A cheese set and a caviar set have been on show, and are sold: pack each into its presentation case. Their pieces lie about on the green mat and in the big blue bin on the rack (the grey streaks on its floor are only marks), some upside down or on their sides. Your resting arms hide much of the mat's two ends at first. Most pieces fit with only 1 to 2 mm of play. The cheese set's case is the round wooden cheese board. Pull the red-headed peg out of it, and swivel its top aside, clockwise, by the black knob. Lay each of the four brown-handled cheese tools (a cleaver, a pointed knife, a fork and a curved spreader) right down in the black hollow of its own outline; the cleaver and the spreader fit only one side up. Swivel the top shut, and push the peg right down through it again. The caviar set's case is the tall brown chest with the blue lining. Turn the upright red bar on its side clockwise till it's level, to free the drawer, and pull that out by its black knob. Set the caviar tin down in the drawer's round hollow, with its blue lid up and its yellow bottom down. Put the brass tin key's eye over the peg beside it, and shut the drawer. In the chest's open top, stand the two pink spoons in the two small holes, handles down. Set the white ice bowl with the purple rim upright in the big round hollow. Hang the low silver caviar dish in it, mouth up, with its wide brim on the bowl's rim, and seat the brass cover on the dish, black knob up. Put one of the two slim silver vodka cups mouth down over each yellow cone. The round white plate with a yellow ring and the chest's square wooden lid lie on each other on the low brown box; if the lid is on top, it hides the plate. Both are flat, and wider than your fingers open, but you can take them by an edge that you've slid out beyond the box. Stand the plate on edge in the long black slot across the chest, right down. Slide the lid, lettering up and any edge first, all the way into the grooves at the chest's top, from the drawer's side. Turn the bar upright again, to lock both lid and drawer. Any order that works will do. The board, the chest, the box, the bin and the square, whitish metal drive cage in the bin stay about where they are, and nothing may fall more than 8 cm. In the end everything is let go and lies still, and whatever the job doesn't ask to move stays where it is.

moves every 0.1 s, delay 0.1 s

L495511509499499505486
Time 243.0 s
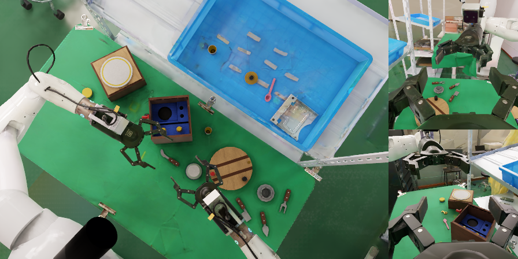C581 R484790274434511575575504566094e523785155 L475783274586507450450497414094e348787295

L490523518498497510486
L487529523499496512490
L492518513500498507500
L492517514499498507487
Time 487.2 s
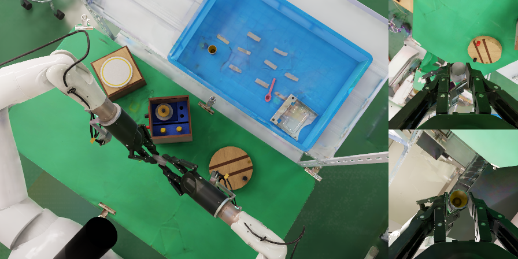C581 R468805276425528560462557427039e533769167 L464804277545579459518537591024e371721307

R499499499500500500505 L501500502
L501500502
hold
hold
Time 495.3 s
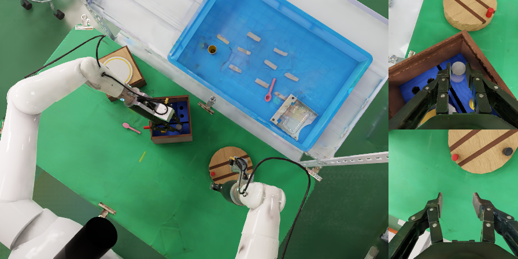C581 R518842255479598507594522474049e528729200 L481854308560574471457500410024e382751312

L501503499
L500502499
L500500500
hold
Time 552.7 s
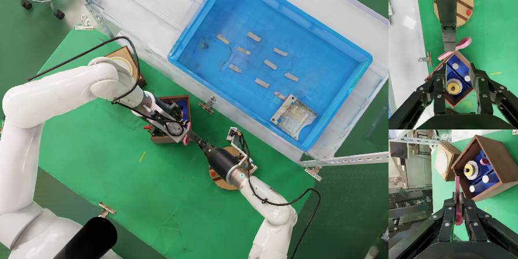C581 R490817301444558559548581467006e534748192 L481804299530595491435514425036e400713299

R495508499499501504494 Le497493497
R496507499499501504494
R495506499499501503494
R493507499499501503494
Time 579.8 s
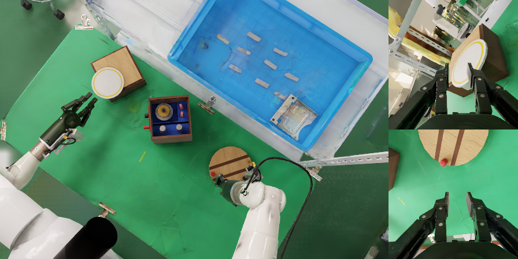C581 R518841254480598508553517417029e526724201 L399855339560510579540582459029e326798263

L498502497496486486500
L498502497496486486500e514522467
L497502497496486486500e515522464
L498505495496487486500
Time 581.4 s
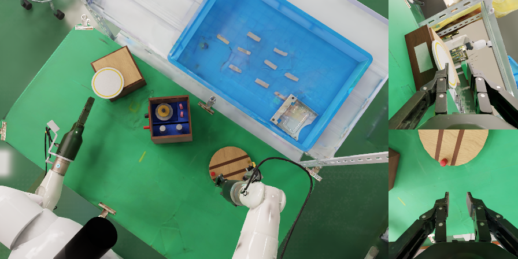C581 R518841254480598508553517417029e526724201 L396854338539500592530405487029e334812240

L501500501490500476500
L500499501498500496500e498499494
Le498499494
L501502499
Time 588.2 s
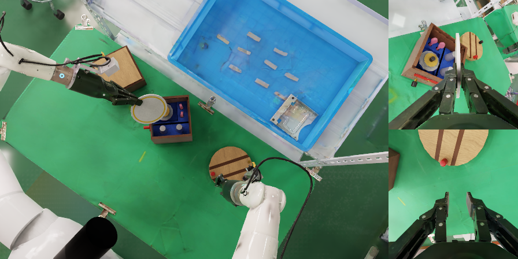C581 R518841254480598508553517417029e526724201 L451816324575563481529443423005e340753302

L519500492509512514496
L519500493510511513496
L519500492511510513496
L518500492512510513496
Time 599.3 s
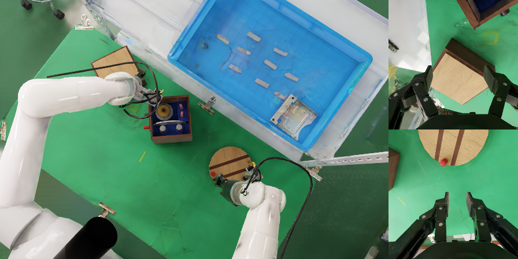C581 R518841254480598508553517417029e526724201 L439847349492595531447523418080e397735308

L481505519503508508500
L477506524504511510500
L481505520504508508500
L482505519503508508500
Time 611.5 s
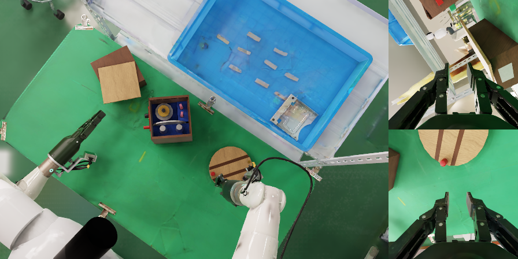C581 R518841254480598508553517417029e526724201 L408855324564501577461587531029e329805254

L506505501491491485500
L508505504491491485500
L510507511491491485500
L511507515492492487500e518513485
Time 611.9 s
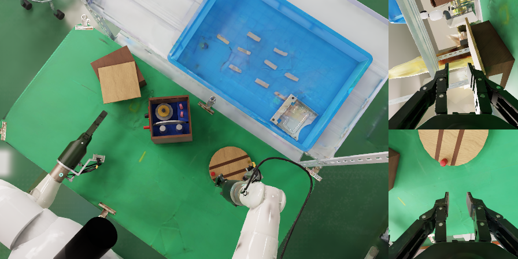C581 R518841254480598508553517417029e526724201 L411858325554499584478596515029e334811245

L509505513495494491500e513509487
L507504509496496493500
L507504508496497494500
L505503509497497495500
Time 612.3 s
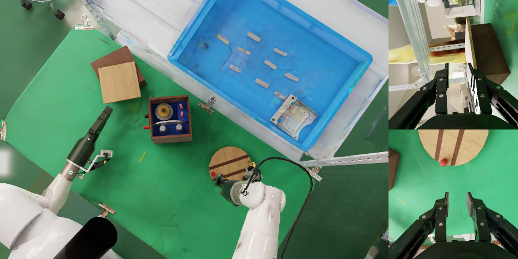C581 R518841254480598508553517417029e526724201 L415860330547500588490599506029e340815241

L505502507498497496500
L504502507498498496500
L504502507498498496500e506504493
L503502507498497496500e507504492
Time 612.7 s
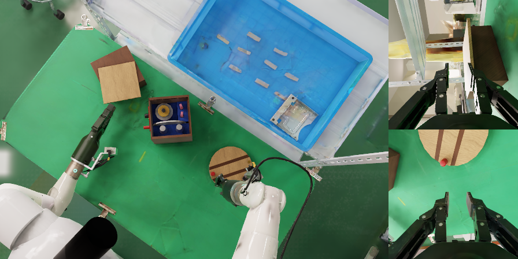C581 R518841254480598508553517417029e526724201 L416861332544500590496600502029e343817241

L504502503498498497500
L502500502
L500499503
L500499502
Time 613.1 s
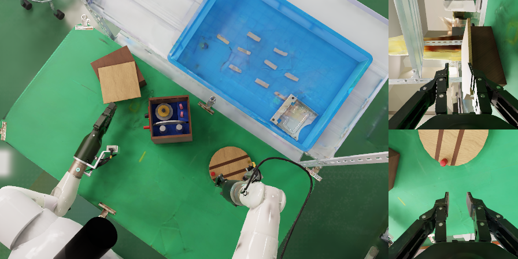C581 R518841254480598508553517417029e526724201 L418862333543501590499600500029e345817240

L499499502
hold
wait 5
L505510502
L510520503
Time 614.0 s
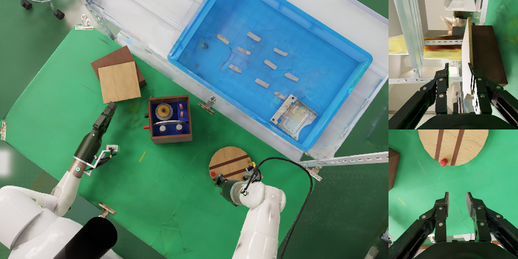C581 R518841254480598508553517417029e526724201 L417863334542501591499600500029e346818240

L513514508501499500500
L514506512
L512501516
L509502517
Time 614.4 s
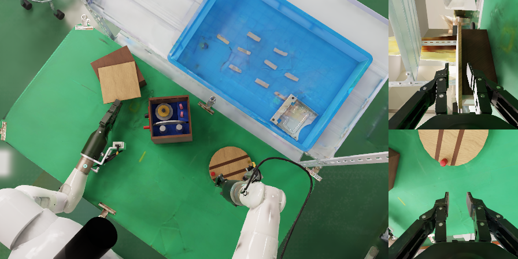C581 R518841254480598508553517417029e526724201 L422867338541500591499600501029e355821241

L504500510
L501500503500500501471
L499501500500500501471
L498501500500500501482
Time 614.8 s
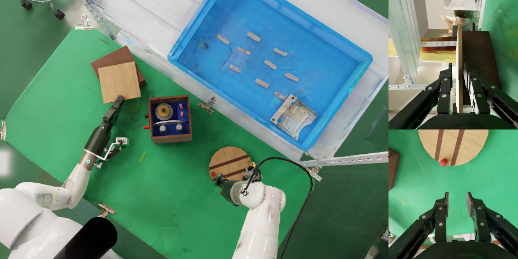C581 R518841254480598508553517417029e526724201 L424867342541500591499600501012e357821243

L498501500500500500495
L499500500500500500495
L500499500500500500495
L500492500
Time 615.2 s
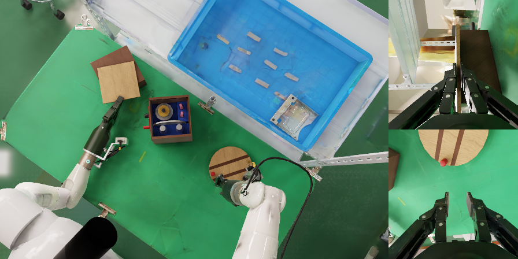C581 R518841254480598508553517417029e526724201 L424867342541500591499600500006e356821243

L499486500
L499482501
L499482500
L499490500
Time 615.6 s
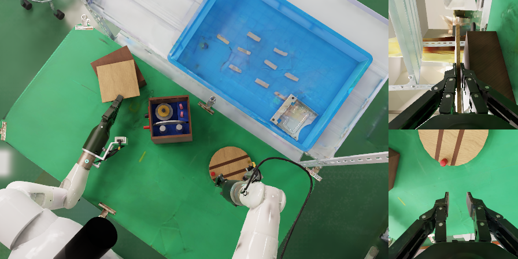C581 R518841254480598508553517417029e526724201 L424862342541500591499600500006e350819244

L499498500
hold
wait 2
L497496492504503507495
L495491483508506513495
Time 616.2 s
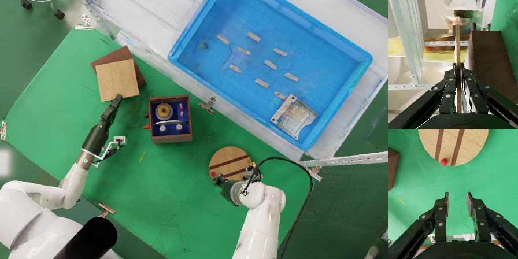C581 R518841254480598508553517417029e526724201 L424860341542500591497600501006e347818244

L495488478510508514495
L496488477510508513495
L496488477510508513495
L496488477509508513495
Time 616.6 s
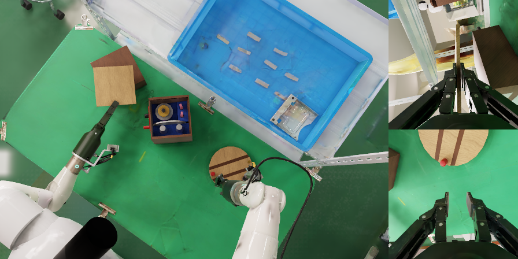C581 R518841254480598508553517417029e526724201 L421856333551498586478596516006e339814244

L495488477510509514495
L495488477510509513495
L496489479509508512495e480485498
L497490482508507509495e483487496
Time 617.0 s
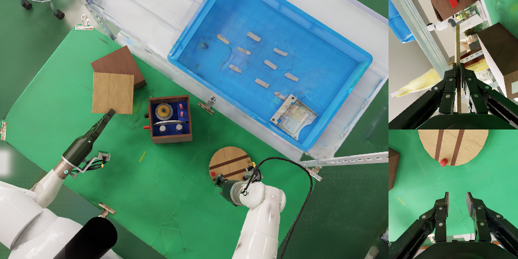C581 R518841254480598508553517417029e526724201 L418852324561497579462587532006e330808245

L497493486507506508495
L498496492504503505495
L499495494503502503495
L499494493503503503495
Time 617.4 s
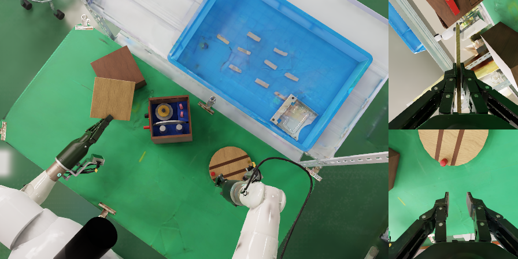C581 R518841254480598508553517417029e526724201 L417850319567498574456580542006e325804244

L498494493504503503495
L498495493504503503495
L499496492503503504495
L499496492503503504495e492493496
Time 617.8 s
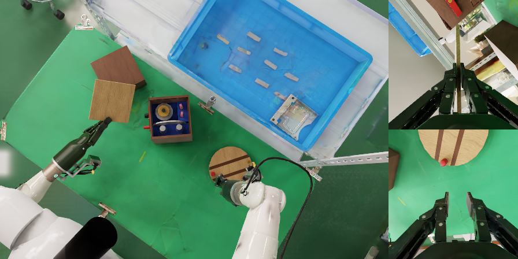C581 R518841254480598508553517417029e526724201 L416848317570498572454575547006e323802245

L500497494502502502495e495496494
L500499497518501516495
L501500498534500531495
L501500499538500535495
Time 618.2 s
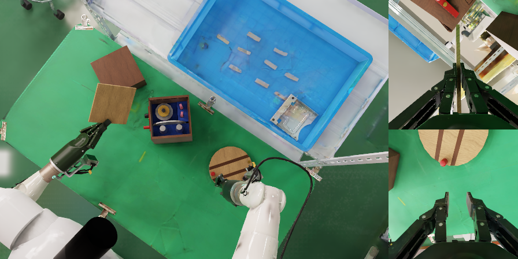C581 R518841254480598508553517417029e526724201 L416847316572498569442553562006e321800243

L501500499538500534495
L501499500538500535495
L501501499538499535495
L501499499538500534495
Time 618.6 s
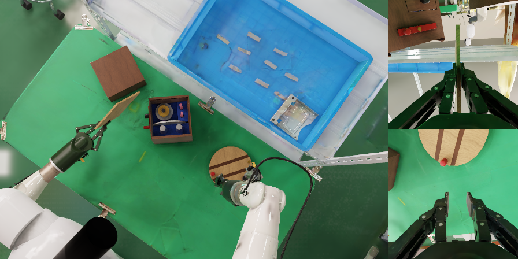C581 R518841254480598508553517417029e526724201 L415846316573497568433476571006e320799239

L501500499538500535495
L500500499538500535495
L501499499538500534495
L501500499538500534495
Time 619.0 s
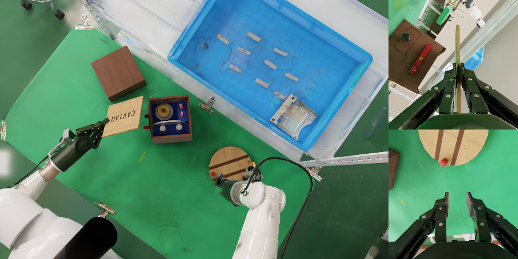C581 R518841254480598508553517417029e526724201 L415845316575498566465414537006e320799235

L501500499538500535495
L500501499521500520495e503501485
L501499499504500503495e503502491
hold
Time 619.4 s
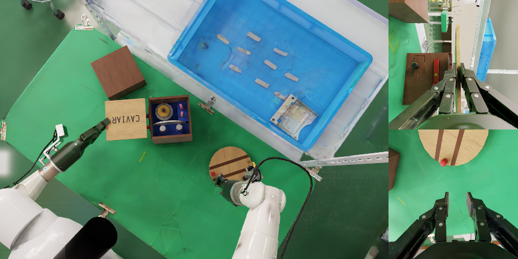C581 R518841254480598508553517417029e526724201 L416844316575500566501400499006e320799230

hold
L501498500
L501498500
hold
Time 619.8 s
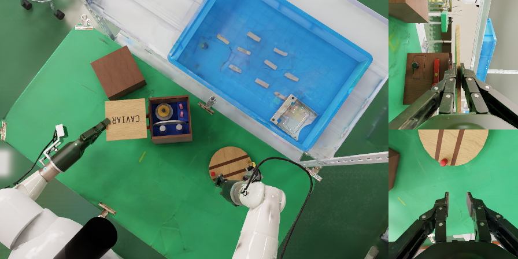C581 R518841254480598508553517417029e526724201 L416844316575500566501400499006e321800229

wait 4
L502503500
L503505501
L503506501
L503505501
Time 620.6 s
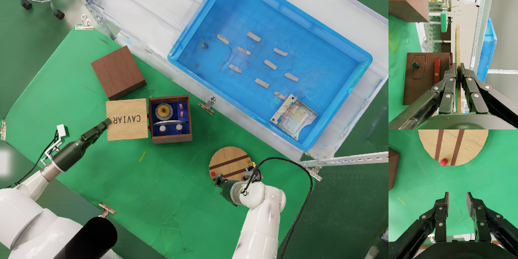C581 R518841254480598508553517417029e526724201 L416845316575499566500400499006e322801229

L504506501
L504506501
L505504501
L506503500
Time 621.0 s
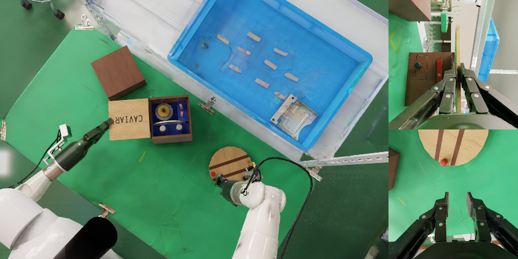C581 R518841254480598508553517417029e526724201 L418847317575499566500400499006e324803230

L504505500
L501507500
L501505498500498501495
L502504497500497501495
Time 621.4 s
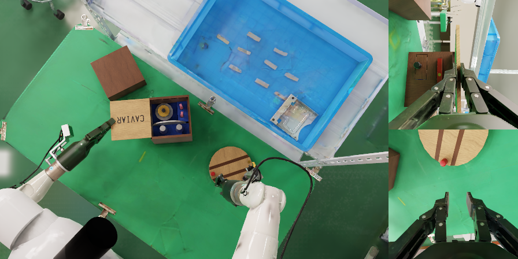C581 R518841254480598508553517417029e526724201 L419848317575499566500400498006e325804230

L502504496499497501495
L500500500500500500495
L500500500500500500495
hold
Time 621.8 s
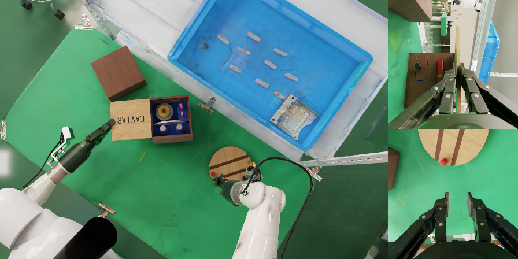C581 R518841254480598508553517417029e526724201 L419848316573499568500400498006e326805227

hold
hold
hold
L495499499
L491498499
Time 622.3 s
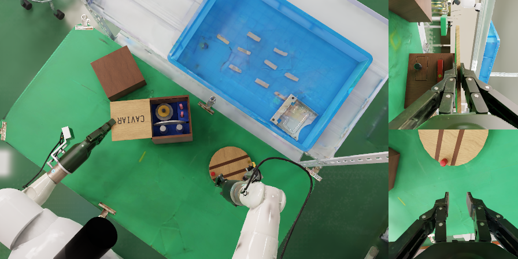C581 R518841254480598508553517417029e526724201 L419848316573499569500400498006e326805227

L491499500
L492493501
L491485501499499502495
L493489502
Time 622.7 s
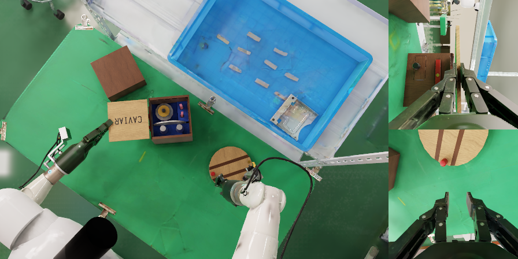C581 R518841254480598508553517417029e526724201 L417845315573499568500400498006e324803226

L496498501
L498503501
L498501502
L498501502
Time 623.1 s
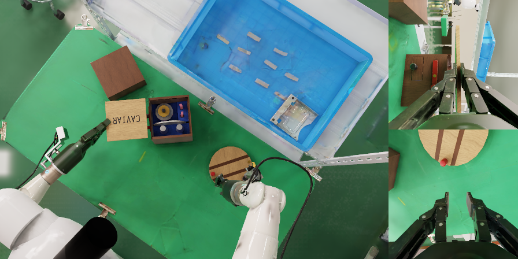C581 R518841254480598508553517417029e526724201 L416843315573500569501400499006e321800225

L498501502
hold
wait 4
L501503500
L503506500
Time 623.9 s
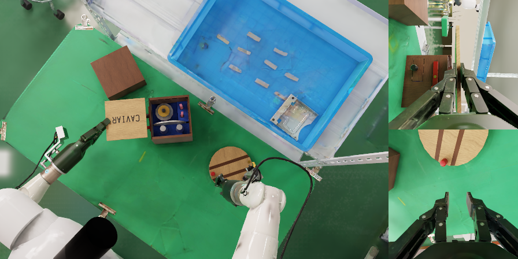C581 R518841254480598508553517417029e526724201 L416844316572501569502400499006e321800226

L505505499
L505502498
L504503498
L505504498
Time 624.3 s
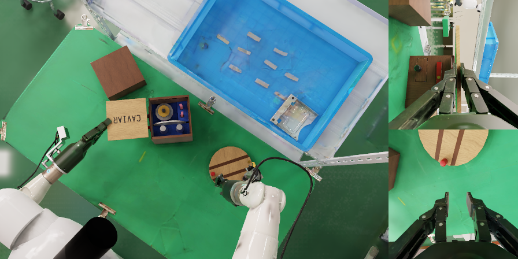C581 R518841254480598508553517417029e526724201 L416846316572501569502400499006e322801226

L506505498
L505502498
L506501498
L508501499
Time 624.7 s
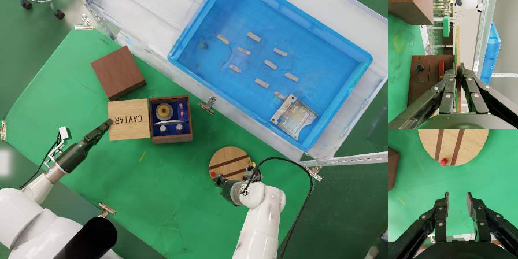C581 R518841254480598508553517417029e526724201 L417848316572501569502400499006e324803226

L507501499
L504503498
L503505498
L504504496
